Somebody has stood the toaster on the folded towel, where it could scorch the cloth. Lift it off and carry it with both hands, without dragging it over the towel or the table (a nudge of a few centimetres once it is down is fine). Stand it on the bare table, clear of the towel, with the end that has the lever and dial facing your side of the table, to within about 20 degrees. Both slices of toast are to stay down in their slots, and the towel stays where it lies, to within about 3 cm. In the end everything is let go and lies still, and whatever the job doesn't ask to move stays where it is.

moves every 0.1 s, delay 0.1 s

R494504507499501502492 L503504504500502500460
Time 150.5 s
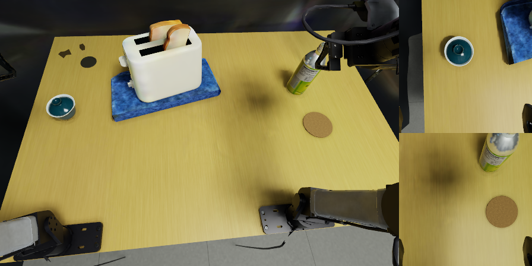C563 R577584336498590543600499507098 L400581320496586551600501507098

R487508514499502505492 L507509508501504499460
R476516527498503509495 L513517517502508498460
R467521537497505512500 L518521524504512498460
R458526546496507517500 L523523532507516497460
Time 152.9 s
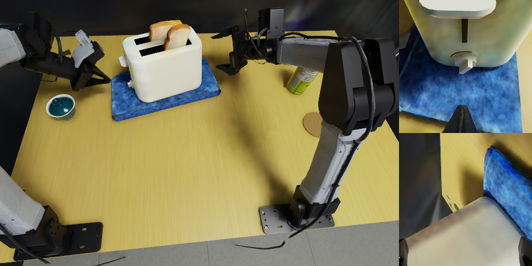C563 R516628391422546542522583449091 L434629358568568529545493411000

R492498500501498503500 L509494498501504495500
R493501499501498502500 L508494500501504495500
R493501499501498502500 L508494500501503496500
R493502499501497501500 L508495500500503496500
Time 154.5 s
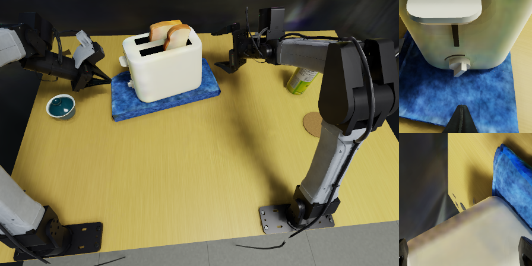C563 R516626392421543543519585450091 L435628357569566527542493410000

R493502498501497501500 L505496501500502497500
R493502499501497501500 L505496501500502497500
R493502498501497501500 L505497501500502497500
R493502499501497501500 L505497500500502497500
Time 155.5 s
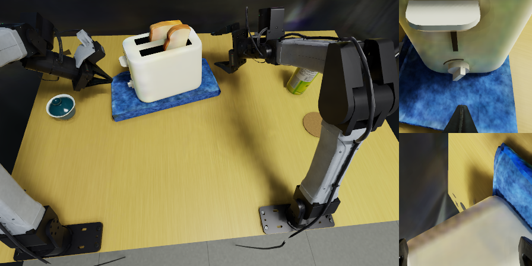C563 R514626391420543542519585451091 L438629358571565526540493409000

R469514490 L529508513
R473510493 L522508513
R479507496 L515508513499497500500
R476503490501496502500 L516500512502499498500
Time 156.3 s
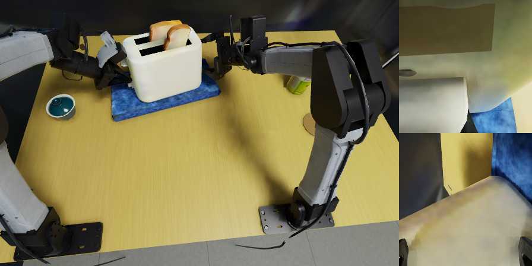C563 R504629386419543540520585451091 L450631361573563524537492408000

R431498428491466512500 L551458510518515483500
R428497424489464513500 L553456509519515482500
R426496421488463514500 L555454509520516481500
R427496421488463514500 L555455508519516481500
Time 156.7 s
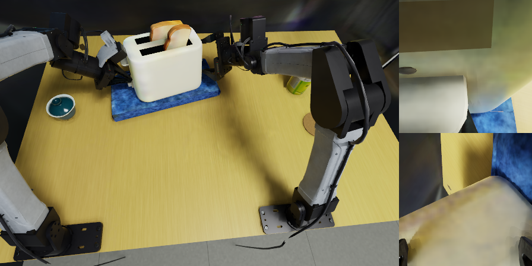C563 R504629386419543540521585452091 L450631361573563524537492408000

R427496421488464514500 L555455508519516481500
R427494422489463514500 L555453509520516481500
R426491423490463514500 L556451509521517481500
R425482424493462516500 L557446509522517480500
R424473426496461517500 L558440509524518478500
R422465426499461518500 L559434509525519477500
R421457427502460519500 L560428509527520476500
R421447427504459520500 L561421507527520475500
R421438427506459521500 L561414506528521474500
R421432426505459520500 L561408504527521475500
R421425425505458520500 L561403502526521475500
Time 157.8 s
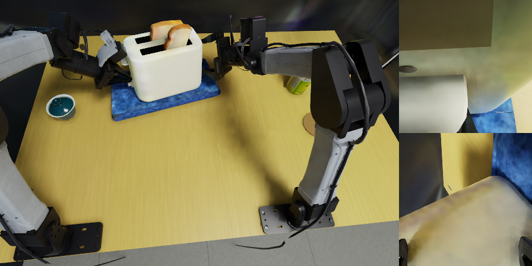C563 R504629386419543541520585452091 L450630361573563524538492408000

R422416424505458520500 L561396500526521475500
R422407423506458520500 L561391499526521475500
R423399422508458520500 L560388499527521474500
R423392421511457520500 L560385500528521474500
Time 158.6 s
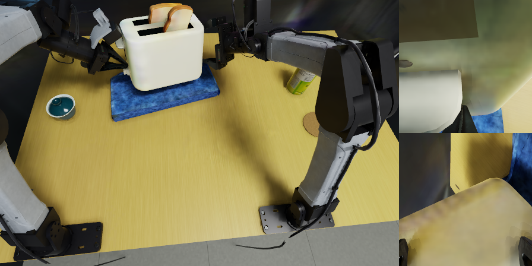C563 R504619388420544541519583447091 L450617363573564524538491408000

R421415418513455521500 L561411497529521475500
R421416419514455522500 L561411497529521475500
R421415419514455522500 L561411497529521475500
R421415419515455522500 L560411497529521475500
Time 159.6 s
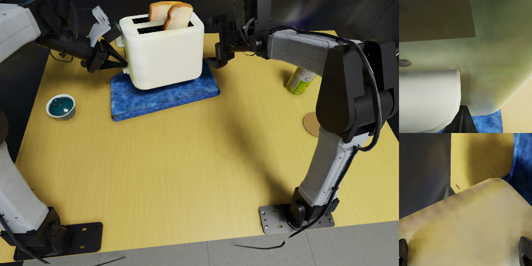C563 R504618388420545541519582446091 L450616363573563524539490408000

R422425400511444523500 L557406490537510478500
R423424395510441525500 L554401485539506479500
R425423392510439526500 L551397485541503481500
R426422389508437527500 L548395486542501481500
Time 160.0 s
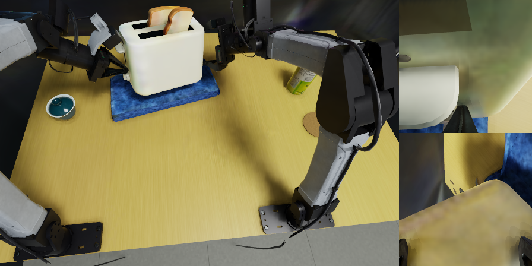C563 R503619385419546535522580445091 L451616355572563530546490412000

R428423386507437528500 L544395488543499482500
R430423384506436528500 L539396492544496482500
R432424382505436529500 L534397496544494483500
R434424380503435530500 L530396499544491482500
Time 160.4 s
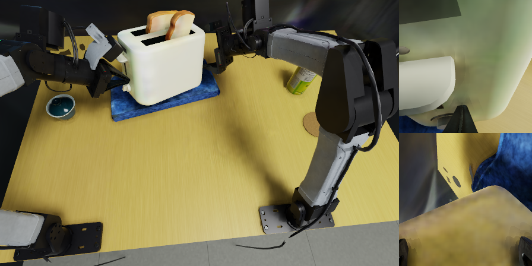C563 R501619380416546527527580446091 L455611342568561541557492418000

R436424379501436531500 L526394502544487482500
R438425378500436532500 L522394503543483480500
R440426377498436532500 L518393504543480479500
R443427377496438532500 L515393505541478476500
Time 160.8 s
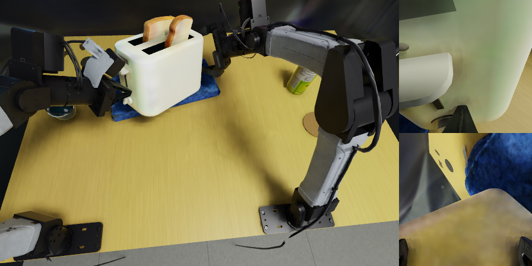C563 R498618375413546516533580450091 L459609330561560552568494427000

R445428378493439533500 L512393506539475474500
R447430378491441533500 L509394507537471471500
R448432379488442533500 L506395507535467468500
R449434379486444533500 L503399506531464465500
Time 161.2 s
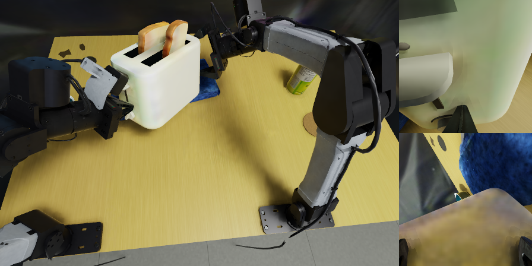C563 R495616368411546504540580456091 L462607318552558562579494439000

R451435379484446532500 L499404505527461463500
R453435381483449531500 L496416506523457464500
R456435384482454531500 L494427507520453465500
R459436387480459529500 L488436508520449469500
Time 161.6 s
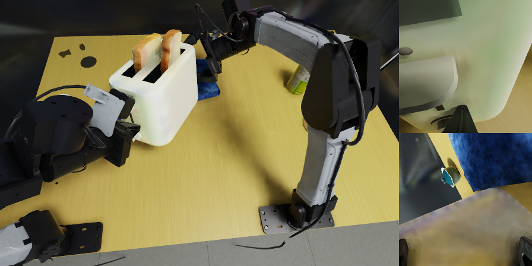C563 R490616360413547485549580466091 L468607303545560566586490450000

R462437390476463528500 L484441509522446472500
R463437395474466525500 L483440510526447475500
R464440397471469523500 L486438507531448477500
R466447397469471520500 L495434503536454478500
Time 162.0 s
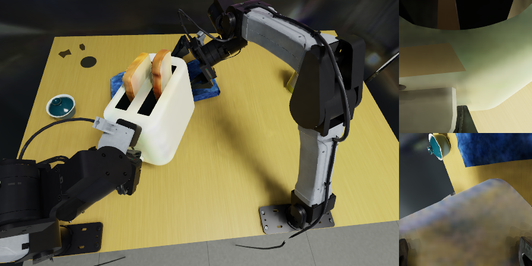C563 R485615350418548469555582483091 L468616292528569567594495466000

R467452399468473517500 L503431500541459479500
R466462401469474516500 L511436499543465481500
R465470402471475516500 L516445496545470486500
R466480406473477515500 L520459498546473489500
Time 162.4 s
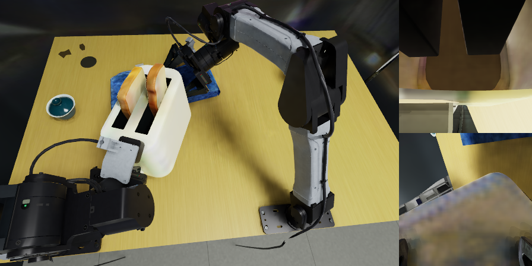C563 R482617343422546458555583488091 L468619285518572567597497477000

R468489409475478515500 L525472499547477491500
R471494412475480513500 L527478502548479492500
R472501414476480511500 L529486504549480492500
R473502416477481508500 L530490506551480492500
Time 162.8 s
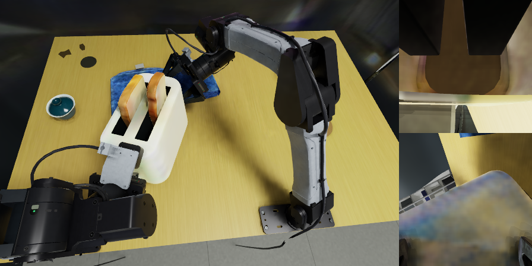C563 R480622341421539453551585486091 L467621282515576564598499478000

R474502417479481507500 L530495508553480492500
R476501418481481505500 L529500509553479493500
R476499418481481504500 L528505511554479493500
R477497420482481504500 L527510510553479494500
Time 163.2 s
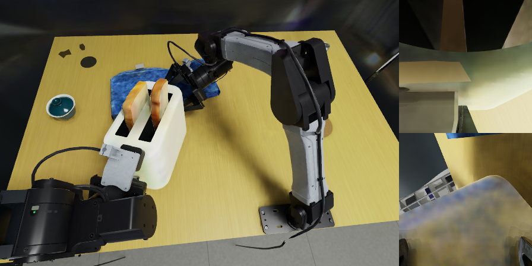C563 R480630340420536452550585483091 L467622281515578561597499477000

R478496422483482504500 L526516509552479495500
R479494425485482503500 L525521507549479497500
R481493427487482502500 L523526504546479498500
R482491432489483502500 L522534500541479500500
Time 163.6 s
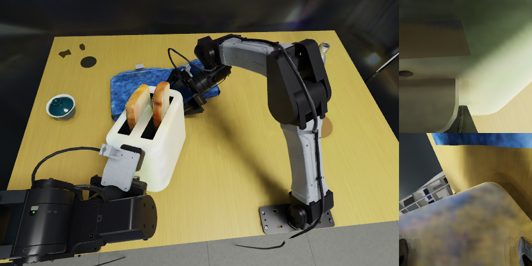C563 R481635340421538452551584483091 L468622281516577561597497478000

R482491437491483503500 L519544495537480502500
R481487436490483504500 L516546494536480504500
R482487436488484503500 L510539501535482504500
R490488454489490502500 L496505520527485494500
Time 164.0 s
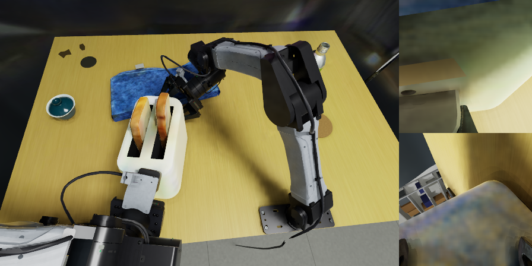C563 R477636334425540447551585491091 L474634273507569572598509483000

R500500500500500500500 L500500500500500500500
R500500500500500500500 L500500500500500500500
L500499502
R499499496 L499497504503499499500
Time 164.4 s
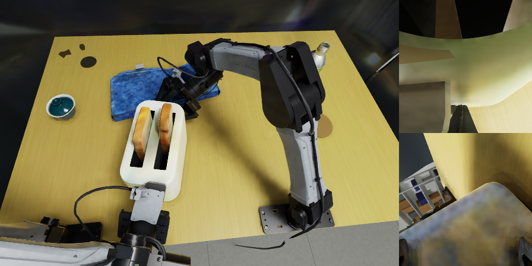C563 R476637334426541447551586495090 L475639272503567574599509487000

R500499496 L498496505503499500500
R500499496 L498496505503499500500
R500499496 L498496505503499500500
R500499495 L498496505504499500500
R502499501 L497496499504499500500
R504498507 L497496493504499500500
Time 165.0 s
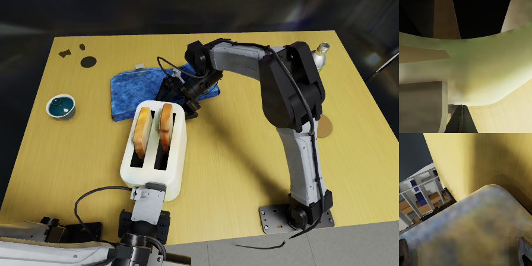C563 R476637334425541447551586495090 L475639272504568573599509487000

R510498519498501499500 L495496483504499500500
R516500528499503499500 L493495475504499501500
R524497531500506499508 L492487474504498500540
R528491528501508498508 L490480477505496500540
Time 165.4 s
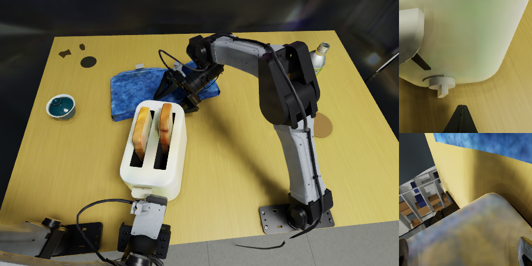C563 R478636341424542450550586496092 L476640263506569573598509484007

R525479519502508499505 L489469486505495500540
R520467513503507499500 L487462493506495501540
R514459506503506500500 L486462502507496503540
R510456502503504501500 L486465506507497503532
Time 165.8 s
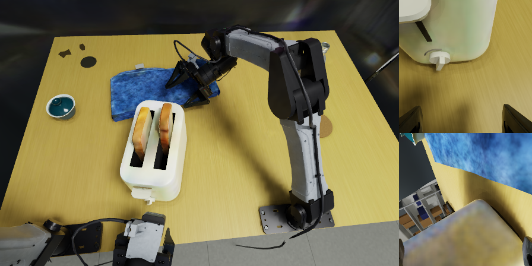C563 R486632350421545459552585494097 L477632255506570572599506487082

R507468498 L487474509507498503516
R505481497 L489481510507499502507
R504488497 L490486509506500501500
R504488497 L493487509505500501500
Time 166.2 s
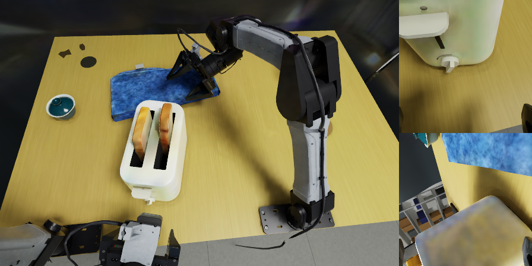C563 R487627350420545461551586495097 L475629255502569573599509488097

R504488497 L494488508505500500500
R503488498 L494488508505500500500
R503488498 L495488508505500500500
R503488498 L495488508505500499500
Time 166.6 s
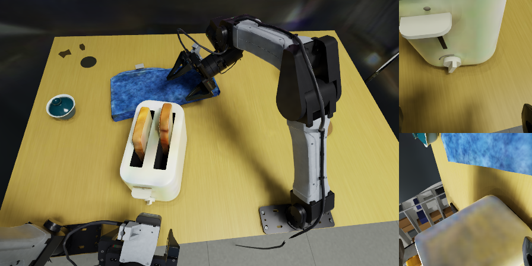C563 R487627350420545461551586495097 L475629255502568573599510489097

R503488498 L495488508505501499500
R503488498 L495488508505501499500
R503488498 L495488508505501499500
R503488499 L495488508505501499500
R502489499 L495488508505501499500
R501490499 L496489508505500499500
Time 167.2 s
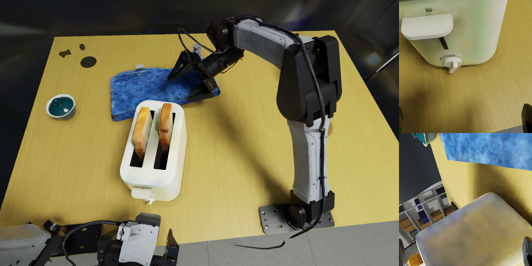C563 R488627349420545461552585493097 L474628255502568573599509489097

R500492499 L497492507505500500500
R499493499 L499496505504500500500
R499494499 L500497504503501500500
R499494500 L501498504
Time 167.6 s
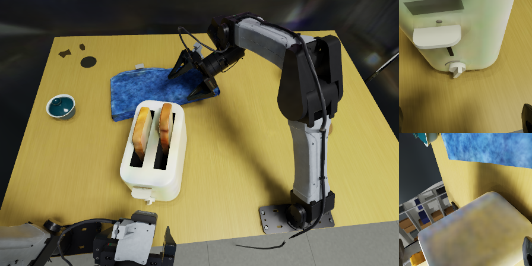C563 R488626349420545461552585493097 L474626256502567574599509489097

R499494500 L501498503
R499494500 L501498503
R499494500 L500498503
R499494500 L500498503
R499494499 L500498503
R499495499 L500498503
R499496499 L500498503
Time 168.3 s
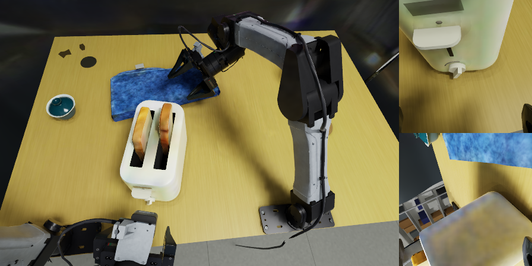C563 R488625349420545461552585493097 L474626256502567574599509489097

R500498499 L500499503
R499499499 L500499502
hold
hold
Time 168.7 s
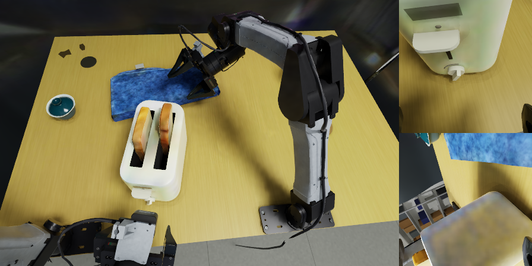C563 R488625349420545461552585494097 L474626256503566575599509488097

hold
hold
hold
hold
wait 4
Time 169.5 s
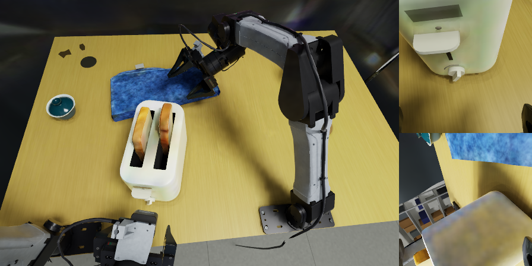C563 R488624349420545461551586494097 L474625257503565576599509488097

hold
hold
hold
hold
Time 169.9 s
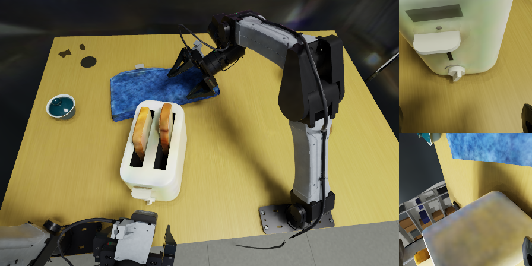C563 R488624349419545461551586494097 L474626257503565576599509488097

done
